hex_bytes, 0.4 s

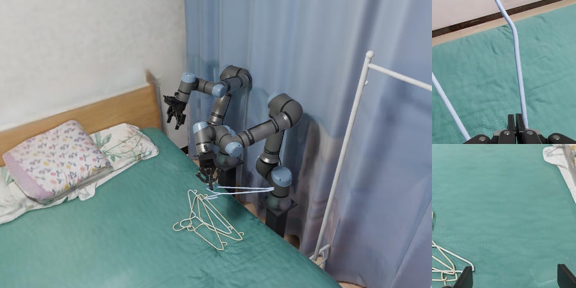R -256 1185 1830, -35 90 -27, -60 1 80, 88. L -23 1222 1339, 18 70 -69, -98 4 -21, 5. Camera 1598, 0 58 81, 100 0 0

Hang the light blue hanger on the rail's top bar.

800800800800800800000C0943D7F499D9E472AFFA
